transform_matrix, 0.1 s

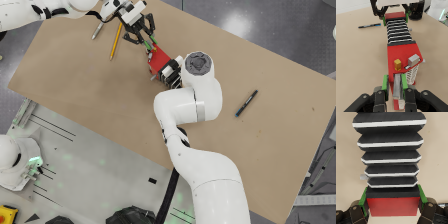R 495 -140 94, -3 -8 -100, 95 -31 -1, 71. L 596 84 116, -32 -82 -47, -93 37 0, 20. Camera 275 -137 1181, 11 6 -99, 43 -90 0
right matrix: 0.309 0.950 -0.033 0.495 0.947 -0.311 -0.084 -0.140 -0.090 -0.005 -0.996 0.094; gripper: 0.071
left matrix: -0.171 -0.931 -0.323 0.596 -0.435 0.365 -0.823 0.084 0.884 0.000 -0.468 0.116; gripper: 0.020

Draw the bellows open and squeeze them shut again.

right matrix: 0.310 0.950 -0.031 0.499 0.947 -0.312 -0.080 -0.124 -0.086 -0.005 -0.996 0.094; gripper: 0.031
left matrix: -0.170 -0.931 -0.324 0.596 -0.435 0.366 -0.823 0.084 0.884 0.001 -0.467 0.116; gripper: 0.000
